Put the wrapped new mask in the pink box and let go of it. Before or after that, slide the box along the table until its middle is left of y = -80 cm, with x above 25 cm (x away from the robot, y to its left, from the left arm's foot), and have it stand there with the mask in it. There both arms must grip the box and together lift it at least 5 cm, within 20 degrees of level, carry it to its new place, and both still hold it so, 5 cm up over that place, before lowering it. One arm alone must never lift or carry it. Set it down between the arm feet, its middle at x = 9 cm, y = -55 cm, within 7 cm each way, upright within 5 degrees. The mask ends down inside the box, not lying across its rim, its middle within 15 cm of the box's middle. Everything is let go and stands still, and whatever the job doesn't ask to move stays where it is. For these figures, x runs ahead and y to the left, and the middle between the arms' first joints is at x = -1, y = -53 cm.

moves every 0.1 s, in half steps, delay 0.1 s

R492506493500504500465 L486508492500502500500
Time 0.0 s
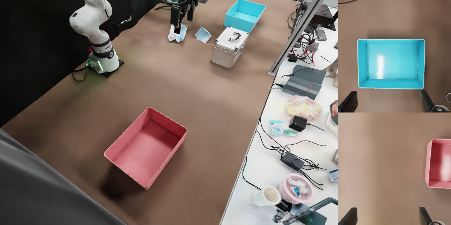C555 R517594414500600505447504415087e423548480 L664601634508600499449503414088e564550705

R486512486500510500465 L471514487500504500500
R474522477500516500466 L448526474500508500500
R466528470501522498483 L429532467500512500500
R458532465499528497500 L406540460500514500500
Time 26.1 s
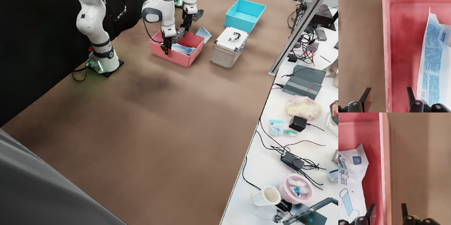C555 R503695513504600507449508414039e421546498 L534696562496600493450491414052e553567666

R500500500500500500461 L500498500500500500460
R498500499502500501479 L500496500500500500465
R496500499502500501494 L500496500500500500481
R496500499502500501495 L500498500500500500488
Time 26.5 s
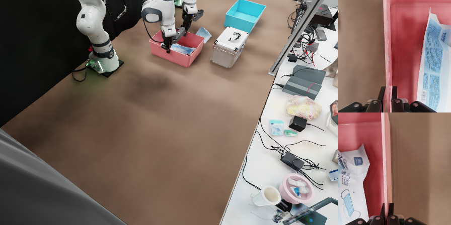C555 R504695513505600507449509414004e421546498 L534696562496600492450491414008e553567666

R496500499500500500495
R496500499500500500495
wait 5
R496484499 L499480502
R496468499 L499464502
R496440499 L499438502
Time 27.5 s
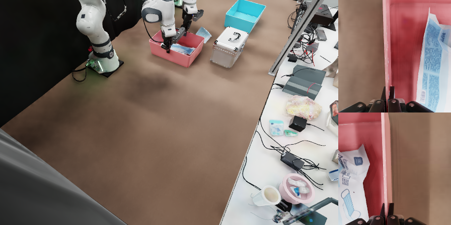C555 R504695513505600508449509415004e420546498 L534695562496600492450491414004e553566667

R496416499 L499414502
R493390502 L495390507
R493372506 L494376511
R481388529 L481396533
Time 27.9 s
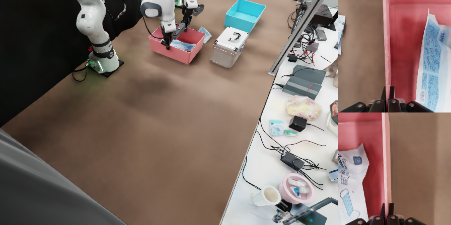C555 R503688513505600508449509414004e414545498 L534688562497600492449492414004e552563670

R468412552 L468420556
R465442559 L466452562
R460468572 L460478577
R455480579 L456492584
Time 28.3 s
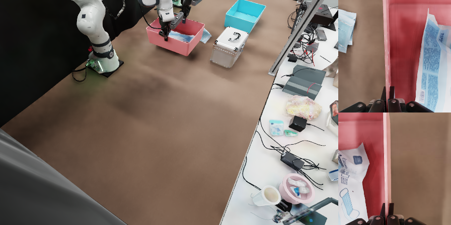C555 R499675518505600509450510414004e399544499 L530673568498600492449492414004e547556680

R460486572 L458498576
R459484574 L457498580
R458480576 L456496582
R463478569 L461494575
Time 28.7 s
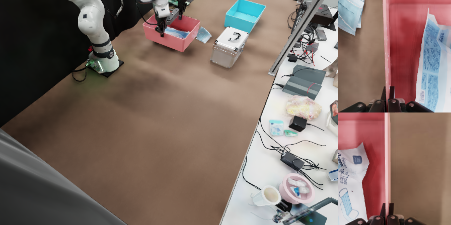C555 R494675528504600509451509413004e395544500 L525673577497600494449493414004e544552686

R460478572499504497495 L460492579
R459478574 L457492580
R464478568 L462492573
R461478571 L461492575
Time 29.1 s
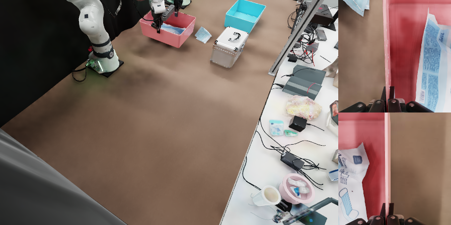C555 R487676539503600509451509413004e392545501 L518674589496600494450493414004e538548694

R459478574 L460492579
R464480568 L462494571
R465480566 L462494571
R469480559 L466492566
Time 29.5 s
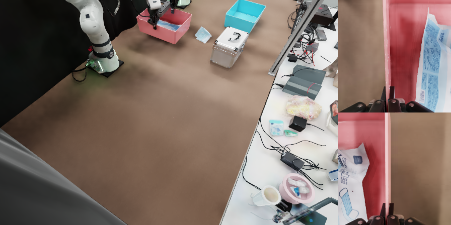C555 R481675550503600509451509413004e389545501 L512674599496600494450493414004e533546703

R475480555 L473492560
R480480546 L478494552
R485482539 L483494545
R488484532 L486496537
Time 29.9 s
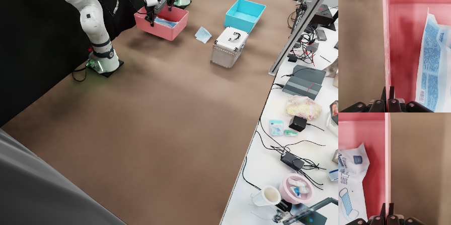C555 R475675559504600509452510413004e387546502 L506673608496600494450492414004e528545712

R489484528 L490498533
R491486524 L491498531
R492486522 L491498529
R492486522 L491498529
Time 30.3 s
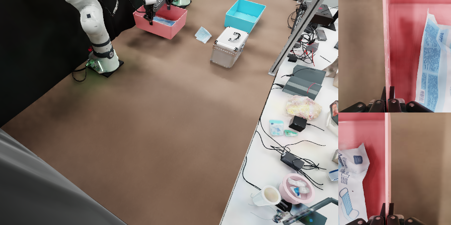C555 R473674562504600509452510413004e387546502 L504673612496600493450492414004e526545716

R492488522 L491498529
R494488521 L493498525
R496488516 L496500522
R500488511 L498500516
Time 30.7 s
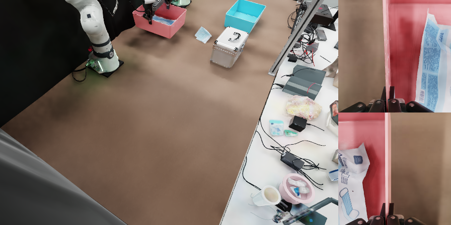C555 R472674565504600509452510413004e387546502 L503673614496600493450492414004e525545718

R501488509 L501500515
R502490507 L500500513
R502490507 L500500513
R502490507 L500500513
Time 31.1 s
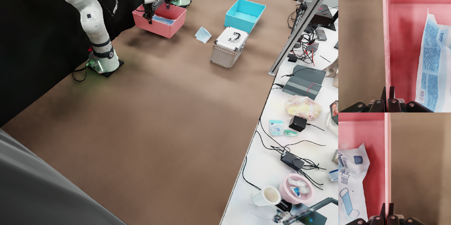C555 R472674565505600509451510413004e387546502 L503673614496600493450492414004e525545719

R500490504 L500500511
R502492501 L500500506
R501494498
R500496494
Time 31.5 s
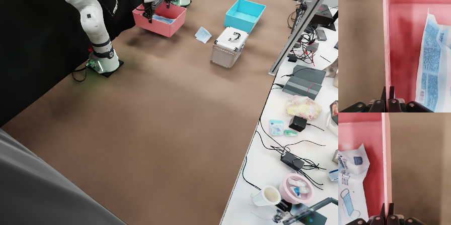C555 R472673567505599509449510414004e386546502 L503672616496600492450491414004e524545721

R501498492
R501500492
R501500492
R501500492
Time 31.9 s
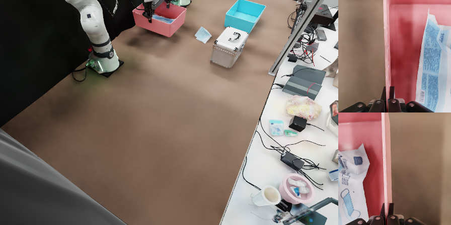C555 R472673567505599509449510415004e386546502 L503672616496600492450491414004e523545721

R501500492
R501500492
R500502494
R500502494
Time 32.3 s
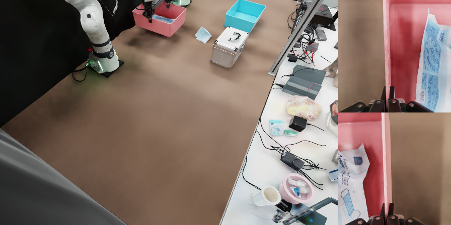C555 R472673567505600508449510414004e386546502 L503672616496600492450491414004e523545721

R500502496 L500504500
R500522496 L500524500
R500544496 L500544500
R500568496 L499570502
R501590498 L500588504
R499602502 L504596506
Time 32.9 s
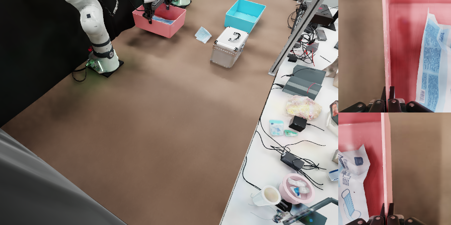C555 R472675565506600507450509414004e388546503 L502676615495599490450489414004e525545718

R499604504 L503596508507500498496
R498596506 L503586508507500498496
R495586507 L503576508506500500496
R495572507 L502562507
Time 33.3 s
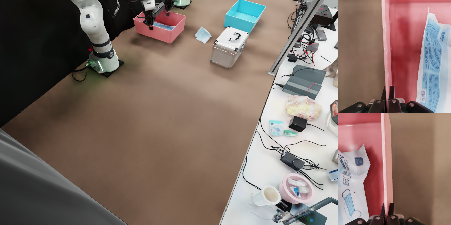C555 R473685565507600507450509414004e397545506 L502686615496599490451490414004e528545707

R493562508 L502550507
R491546507 L502534507
R491534507 L502520507
R493526506 L504512506
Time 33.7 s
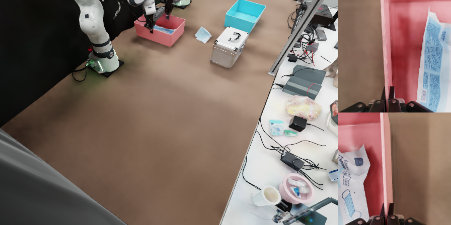C555 R473692565506600506450508414004e406545508 L502693615495600492451490413004e533547699

R493522506 L505508504
R493522506 L505508504
R494520504 L506508502
R492518503501500503539 L504506501501500498540
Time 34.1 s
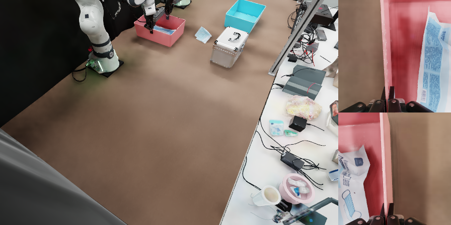C555 R473693566506600507450509414004e408545509 L502694616495600492451491413004e533547698

R493514502501500503539 L504506500501500498540
R494508500499500504539 L503502499500500500540
R501498509500498500526 L499496491497500501527
R508490518503498497513 L493492485497500501513
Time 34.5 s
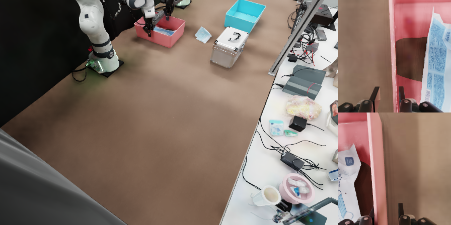C555 R471696563503600506449507414036e410546509 L504696618497600494450493413037e534547698

R509488521 L491492484
R510488519 L491492484
R508490514 L490492486
R503494510 L493494491
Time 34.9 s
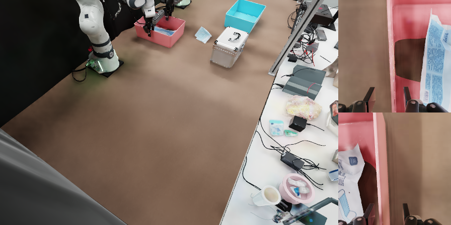C555 R472696565505600507450509414043e410546509 L504695617496600493450492414044e534547698

R499496504 L493498495
L496500500
L496502500
R496476499 L499480504
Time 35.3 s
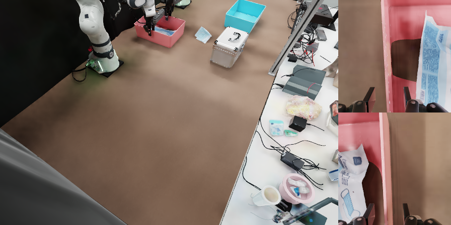C555 R472695566505600508450509414043e410546509 L503694615496600492450491414044e534547698

R496454494 L500456504
R497420490 L503422508
R498388482 L513392511
R498370478497496497500 L520372516498502495500
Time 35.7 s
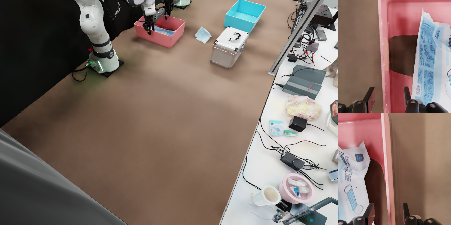C555 R471691567503600509448509415043e405545508 L501691615493600494452492413044e531546702

R497366475498496495500 L518364520496502494500
R494400476498496495500 L512396519495502496500
R494440481 L508432518
R494474483 L503466516
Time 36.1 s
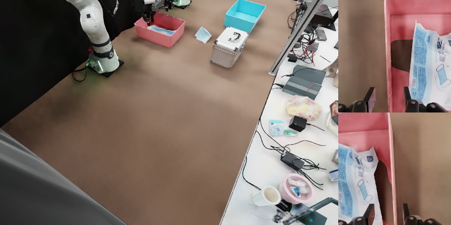C555 R472675566505600508449509415043e388546504 L503675615497600493451492413044e524545717

R495494485 L501490515
R496502483 L500498517502502505500
R496502483 L500500517502502505500
R497500486 L501498515
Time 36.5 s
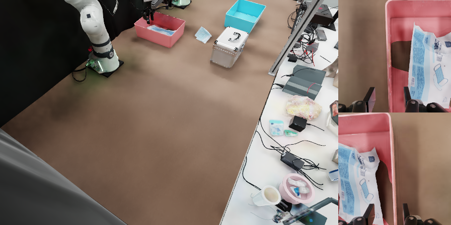C555 R471673566505600508449509414043e385546503 L504673616497600492451492413044e522545721

R497498490 L500496511
R498496493 L502494507
R499496497 L503492503
R499496497 L504494501
